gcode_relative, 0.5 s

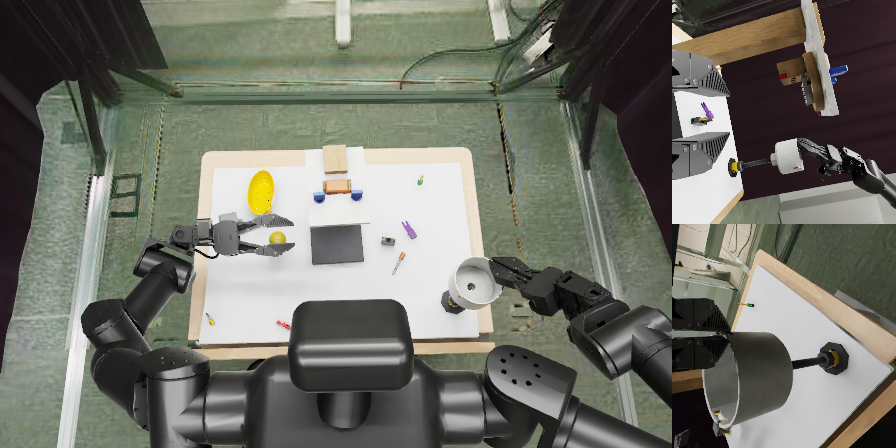R 284 -351 250, 57 41 -72, -59 80 -1, 5. L 385 108 194, 7 -100 -5, -97 -5 -22, 41. Camera 3 16 1334, 34 -1 -94, -2 -100 1

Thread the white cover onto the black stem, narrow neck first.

T1 G91 G1 X0.5 Y0.1 Z-11.8 A0.0 B0.0 C0.0 S0.0
T2 G91 G1 X0.0 Y0.0 Z0.0 A0.0 B0.0 C0.0 S41.7
